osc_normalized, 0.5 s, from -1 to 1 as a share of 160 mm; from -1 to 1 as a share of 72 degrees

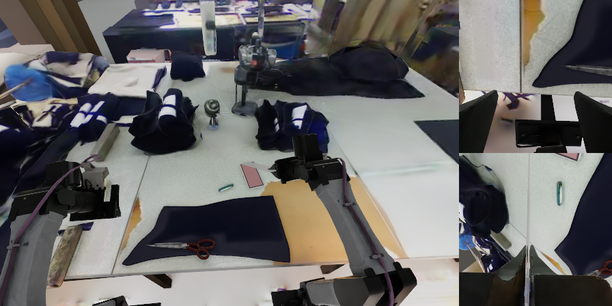R 373 -229 297, 66 12 -75, -73 -13 -67, 2. L 269 354 251, 47 1 -88, 0 -100 -1, 84. Camera -48 -41 853, 68 -5 -73, -8 -100 -1

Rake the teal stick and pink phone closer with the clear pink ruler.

[0.028, 0.001, 0.004, 0.030, -0.163, 0.000, 1.00, 0.000, 0.000, 0.000, 0.000, 0.000, 0.000, -0.95]
